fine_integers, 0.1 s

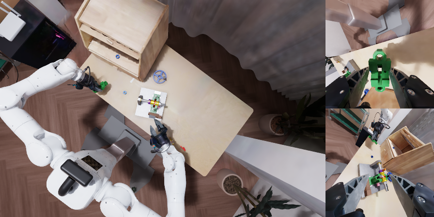R 364 -127 205, 32 82 -48, 79 5 61, 56. L 347 318 90, 3 -51 -86, 29 83 -48, 44. Camera 429 -148 1280, 4 3 -100, 58 -81 0
36420,-12726,20469,-13996,-21072,-14703,5596,34744,31816,9029,4243,28987,-7889,4388

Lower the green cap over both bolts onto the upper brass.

36040,-11291,20881,-12787,-21911,-15059,5638,35116,28567,9855,3549,28878,-9153,0
